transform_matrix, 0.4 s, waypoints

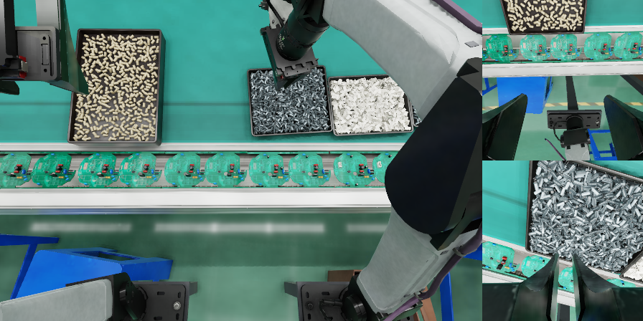R 423 -79 135, 35 16 -92, 32 -95 -4, 15. L 272 250 308, 46 -2 -89, -1 -100 1, 87. Camera 55 6 558, 41 0 -91, 0 -100 0
right matrix: 0.878 0.323 0.353 0.423 0.284 -0.946 0.159 -0.079 0.385 -0.039 -0.922 0.135; gripper: 0.015
left matrix: 0.888 -0.014 0.460 0.272 -0.007 -1.000 -0.016 0.250 0.460 0.011 -0.888 0.308; gripper: 0.087

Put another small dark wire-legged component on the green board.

right matrix: 0.892 0.322 0.318 0.431 0.299 -0.947 0.122 -0.084 0.340 -0.014 -0.940 0.121; gripper: 0.016
left matrix: 0.888 -0.014 0.460 0.271 -0.007 -1.000 -0.016 0.250 0.460 0.011 -0.888 0.308
